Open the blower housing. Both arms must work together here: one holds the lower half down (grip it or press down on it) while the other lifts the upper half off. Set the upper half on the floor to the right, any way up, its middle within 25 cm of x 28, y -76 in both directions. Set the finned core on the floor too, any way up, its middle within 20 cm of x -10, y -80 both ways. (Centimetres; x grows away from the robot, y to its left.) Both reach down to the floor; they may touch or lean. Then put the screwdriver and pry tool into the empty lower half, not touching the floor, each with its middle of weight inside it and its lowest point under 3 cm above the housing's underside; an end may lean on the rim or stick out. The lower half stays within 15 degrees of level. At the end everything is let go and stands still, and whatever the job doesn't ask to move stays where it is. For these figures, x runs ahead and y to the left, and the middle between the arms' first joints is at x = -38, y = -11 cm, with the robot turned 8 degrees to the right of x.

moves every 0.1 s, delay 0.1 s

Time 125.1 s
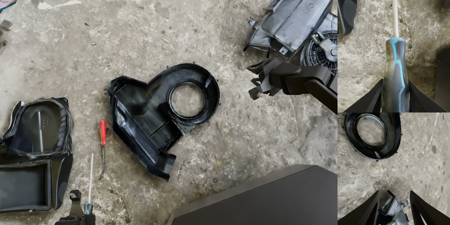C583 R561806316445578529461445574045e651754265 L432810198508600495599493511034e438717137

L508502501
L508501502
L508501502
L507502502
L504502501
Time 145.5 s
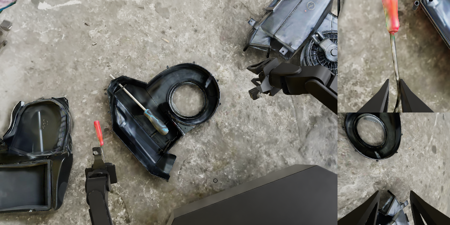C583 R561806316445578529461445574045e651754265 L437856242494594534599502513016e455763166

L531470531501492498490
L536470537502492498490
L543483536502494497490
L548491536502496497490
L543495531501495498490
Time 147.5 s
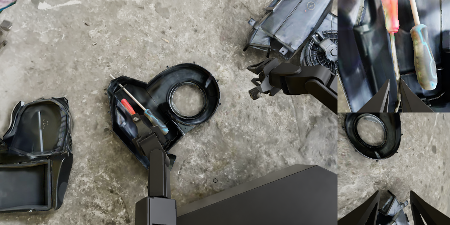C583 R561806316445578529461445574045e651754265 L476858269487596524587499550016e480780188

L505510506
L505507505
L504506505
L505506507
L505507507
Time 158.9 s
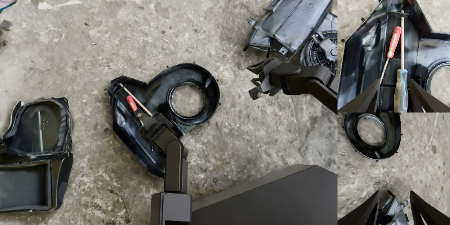C583 R561806316445578529461445574045e651754265 L476842280466586538569495572045e488784190

L474481484501496499500
L482486490501497499500
L478486488502496500500e492500486
L478485485501496499500e492500483
L473484482501495499500
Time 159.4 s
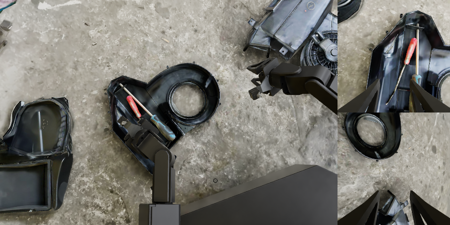C583 R561806316445578529461445574045e651754265 L465835273464586537565495575045e481782183

L476486487501496501500
L482488490501497500500
L487491491
L485492490501497499500
L486493490501496499500
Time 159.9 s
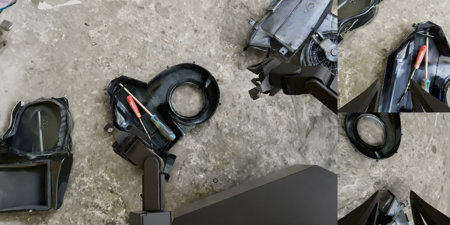C583 R561806316445578529461445574045e651754265 L456829269463586536563495578045e476781179

L491495492
L494496494
L493497494
L493497494501498499500
L494498494
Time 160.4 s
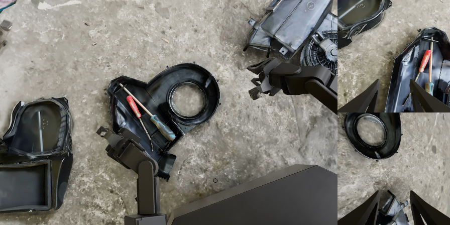C583 R561806316445578529461445574045e651754265 L451826266461585535561495579045e473779176

L495498494
L496499495
L497499496
L499501497
L500501498
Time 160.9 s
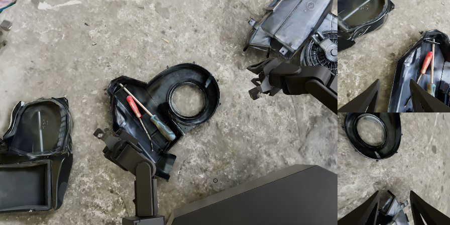C583 R561806316445578529461445574045e651754265 L449825264460585535560495580045e472779175

L500502497
L499501497
L500501498
hold
hold
hold
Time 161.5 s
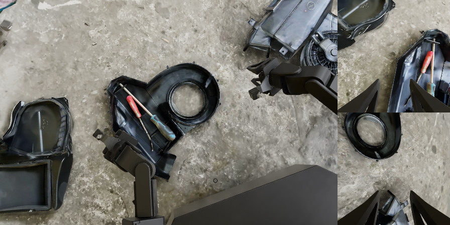C583 R561806316445578529461445574045e651754265 L449825264461585535559494580045e472779174

hold
hold
hold
hold
hold
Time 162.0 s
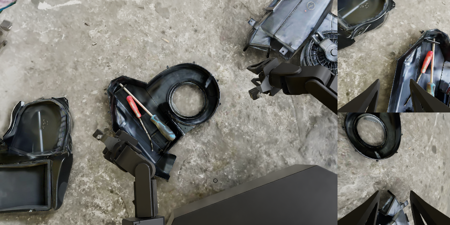C583 R561806316445578529461445574045e651754265 L449825264461585535559494580045e472779174

hold
hold
hold
hold
hold
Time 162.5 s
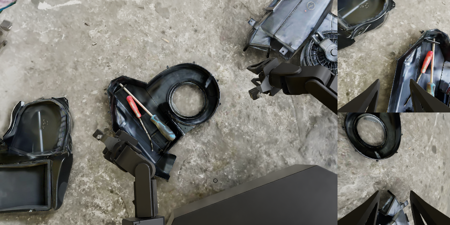C583 R561806316445578529461445574045e651754265 L449825264461585535559494580045e472779174

done
